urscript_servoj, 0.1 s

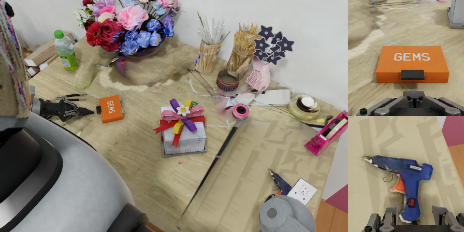R joints 54 6 -132 130 113 -4 49, 354 -365 71, 48 -12 -87, -22 -98 1, 46. L joints 115 -31 -42 -88 -42 -17 39, 355 375 14, 65 -60 -47, -67 -74 0, 0. Camera -14 -225 848, 50 31 -81, 52 -85 0
servoj([0.9353, 0.0981, -2.2985, 2.2657, 1.9638, -0.0778, 0.8619]) # right
rq_move(140) # right
servoj([2.0106, -0.5436, -0.7271, -1.5434, -0.7395, -0.2918, 0.6734]) # left
rq_move(255) # left

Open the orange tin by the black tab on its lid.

servoj([0.9931, -0.0004, -2.2891, 2.3015, 1.9480, -0.1766, 0.9025]) # right
rq_move(136) # right
servoj([1.9948, -0.5424, -0.7141, -1.5444, -0.7359, -0.2841, 0.6688]) # left
